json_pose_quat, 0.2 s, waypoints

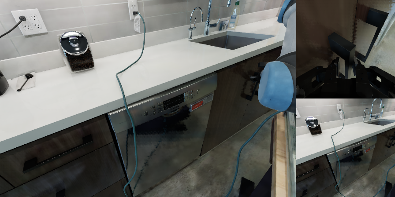R 185 -725 -232, 21 -74 -64, -96 -28 0, 26. Camera 236 441 285, 53 -65 -55, -81 -59 -9
{"arm": {"position": [0.185, -0.725, -0.232], "rotation": [0.254, 0.725, -0.544, 0.338], "gripper": 0.026}}

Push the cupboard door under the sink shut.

{"arm": {"position": [0.187, -0.724, -0.235], "rotation": [0.251, 0.726, -0.544, 0.339]}}
